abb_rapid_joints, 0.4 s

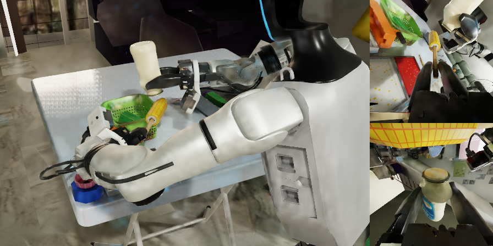R joints -79 -62 85 -2 -91 23 -3, 381 -21 199, 68 73 -4, -73 68 12, 51. L joints -57 55 -49 29 -85 29 -55, 324 70 110, 22 -96 -19, -63 -29 72, 9. Camera -261 594 571, 58 -66 -48, -75 -66 0
T_ROB_R: MoveAbsJ [-79.0,-62.3,84.9,-2.3,-90.7,23.1,-2.9], vmax, fine, tool0;
T_ROB_R: g_MoveTo 51.0;
T_ROB_L: MoveAbsJ [-57.2,54.6,-48.7,29.2,-85.4,29.0,-55.4], vmax, fine, tool0;
T_ROB_L: g_MoveTo 8.8;

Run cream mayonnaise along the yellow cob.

T_ROB_R: MoveAbsJ [-78.3,-63.8,84.4,1.8,-88.1,22.9,-9.0], vmax, fine, tool0;
T_ROB_R: g_MoveTo 11.4;
T_ROB_L: g_MoveTo 0.0;
